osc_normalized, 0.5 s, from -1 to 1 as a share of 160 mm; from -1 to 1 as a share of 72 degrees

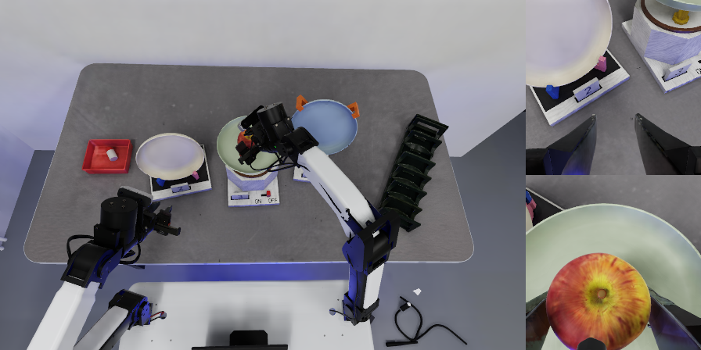R 442 -1 191, 45 46 -76, 71 -70 -1, 67. L 241 213 209, 66 -25 -71, -35 -94 1, 30. Camera -1 -6 942, 41 -4 -91, -2 -100 3

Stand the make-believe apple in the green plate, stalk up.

[-0.001, 0.002, 0.001, 0.000, 0.000, 0.000, 0.37, 0.000, 0.000, 0.000, 0.000, 0.000, 0.000, 0.28]
